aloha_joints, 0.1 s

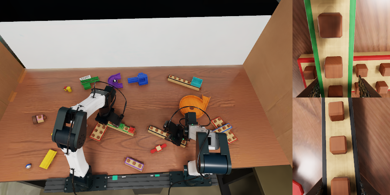R joints -3 82 25 -18 -38 -58, 223 -168 19, 25 57 -78, 89 -46 -5, 32. L joints -18 107 72 -57 -6 97, 315 180 53, -1 13 -99, -91 42 6, 42. Camera -150 -30 964, 56 -2 -83, -4 -100 0
[-0.309, 1.859, 1.252, -1.003, -0.113, 1.692, 0.41, -0.060, 1.425, 0.428, -0.315, -0.656, -1.020, 0.31]

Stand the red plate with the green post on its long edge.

[-0.463, 1.785, 1.318, -1.086, -0.195, 1.538, 0.40, -0.071, 1.415, 0.404, -0.277, -0.675, -1.033, 0.00]
